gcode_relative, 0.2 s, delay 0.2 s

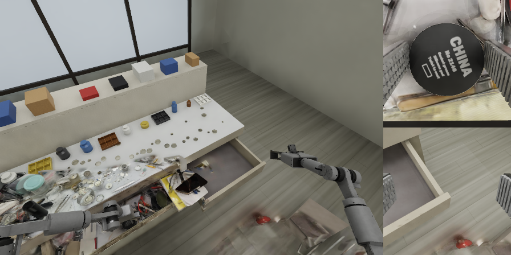R 598 -438 128, 74 -1 -67, 1 -100 2, 81. L 362 319 -148, 13 6 -99, 37 -93 -1, 64. Base. Camera 60 3 858, 69 0 -72, 0 -100 1

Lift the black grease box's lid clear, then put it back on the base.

T2 G91 G1 X0.5 Y0.0 Z-2.5 A-0.1 B0.0 C0.2 S60.3
